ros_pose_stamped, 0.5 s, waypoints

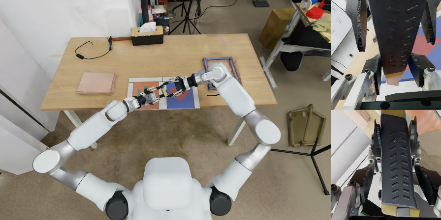R 517 4 122, -5 92 -38, -72 -30 -63, 55. L 553 -8 90, 55 -81 -18, -68 -31 -67, 32. Camera -101 4 886, 55 -1 -84, -4 -100 -2
right_pose: {position: {x: 0.5171, y: 0.0044, z: 0.1219}, orientation: {x: -0.771, y: 0.311, z: 0.233, w: 0.504}}
right_gripper: {position: 0.0552}
left_pose: {position: {x: 0.5530, y: -0.0075, z: 0.0903}, orientation: {x: 0.501, y: -0.582, z: 0.636, w: 0.072}}
left_gripper: {position: 0.0322}

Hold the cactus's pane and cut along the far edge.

right_pose: {position: {x: 0.5173, y: -0.0271, z: 0.1327}, orientation: {x: -0.771, y: 0.313, z: 0.232, w: 0.503}}
right_gripper: {position: 0.0559}
left_gripper: {position: 0.0000}
